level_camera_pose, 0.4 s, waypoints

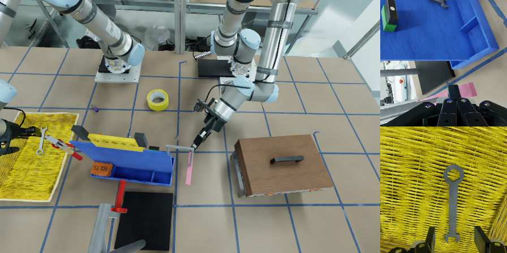R -650 737 343, -6 95 31, -98 1 -22, 51. L 44 648 261, -56 61 -56, 30 78 55, 0. Camera 813, 5 87 49, 100 -5 0
R338684336494595531402501478051 L511662315444561444530578555000

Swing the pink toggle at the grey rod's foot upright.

R337684336493595531402500478050 L510669315444561444531578555000
